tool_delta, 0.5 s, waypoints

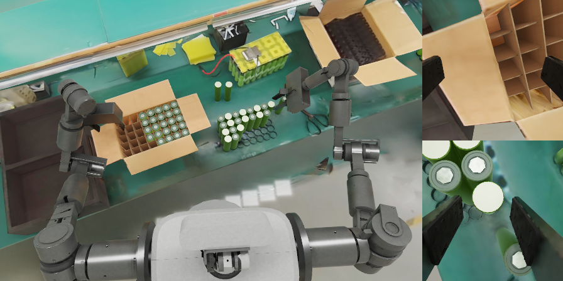R 285 1080 566, -47 88 3, 5 0 100, 44. L -413 1015 421, 4 100 1, 100 -4 5, 94. Camera 1234, 0 94 34, 100 0 0

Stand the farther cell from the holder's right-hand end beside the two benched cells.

R492500533500500500499
